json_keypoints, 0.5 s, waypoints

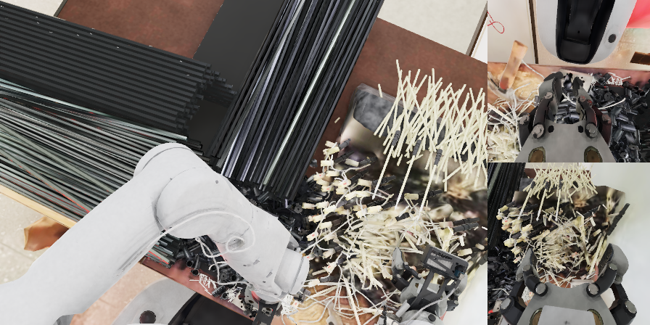R 461 -241 248, 81 13 -57, 18 -98 3, 120. L 187 -26 72, -41 -9 -91, -21 98 0, 17. Camera 224 31 1216, 20 14 -97, 56 -83 0
{"right": {"points": [363.7, -255.9, 316.6, 448.5, -171.9, 245.5, 473.1, -309.8, 249.9]}, "left": {"points": [236.1, -14.7, 180.7, 183.3, -7.7, 71.6, 190.9, -43.4, 71.7]}}

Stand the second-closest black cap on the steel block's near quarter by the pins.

{"left": {"points": [236.6, -15.8, 170.4, 184.5, -15.7, 61.6, 189.8, -38.9, 61.7]}}
